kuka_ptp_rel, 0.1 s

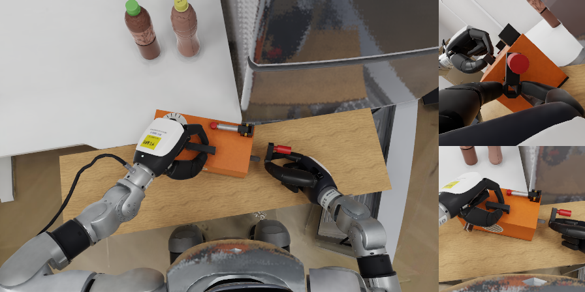R joints 28 -41 -4 -23 52 43 9, 247 -105 83, 42 91 4, 62 -26 -74, 22, tips -19 102 187, -18 139 194, -18 100 111, -38 101 108, -57 106 101. L joints -19 81 -61 -30 -9 5 22, 275 47 133, 0 -78 -63, 97 -16 19, 15, tips 10 105 187, 12 137 192, 12 102 112, 31 108 109, 50 113 101. Camera 117 22 891, 21 -1 -98, -5 -100 0

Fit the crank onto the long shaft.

R: PTP_REL {A1 -0.26, A2 0.23, A3 0.41, A4 0.18, A5 -0.09, A6 -0.08, A7 0.05}
R: GRIP(0.0)
L: GRIP(0.0)
